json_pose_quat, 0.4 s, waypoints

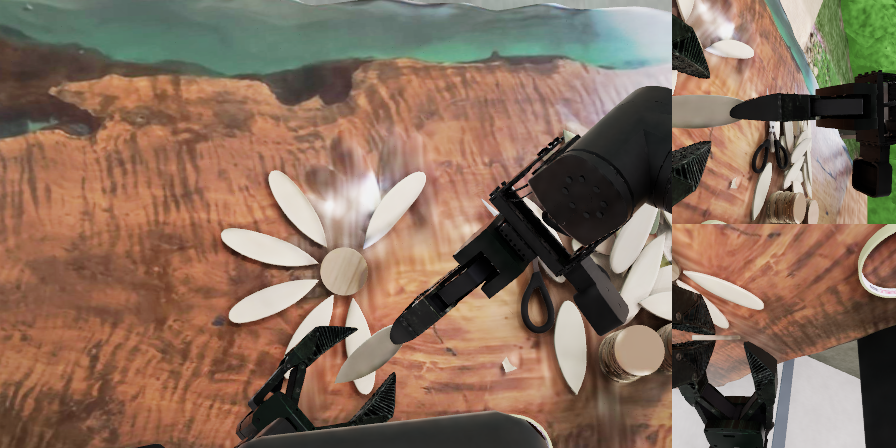R 216 -55 99, -47 69 -55, -38 40 83, 4. L 197 -28 84, 57 -70 -42, -80 -60 -8, 59. Camera 160 14 1187, 16 -1 -99, -7 -100 0
{"right": {"position": [0.216, -0.055, 0.099], "rotation": [0.120, 0.298, -0.828, -0.459], "gripper": 0.004}, "left": {"position": [0.197, -0.028, 0.084], "rotation": [0.210, 0.744, -0.395, 0.496], "gripper": 0.059}}

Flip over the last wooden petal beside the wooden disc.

{"right": {"position": [0.216, -0.054, 0.099], "rotation": [0.121, 0.299, -0.827, -0.459], "gripper": 0.000}, "left": {"gripper": 0.056}}
